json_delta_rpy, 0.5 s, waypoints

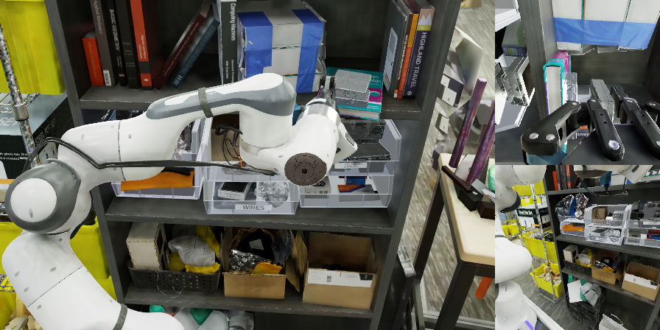R 573 -318 845, 99 -14 0, 0 -1 100, 21. Camera -408 -273 1285, 82 12 -56, 15 -99 0

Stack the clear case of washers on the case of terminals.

{"arm": {"position": {"x": 0.3, "y": -0.8, "z": -0.3}, "rotation": {"roll": -0.5, "pitch": 0.2, "yaw": 0.1}, "grip": 0.00}}
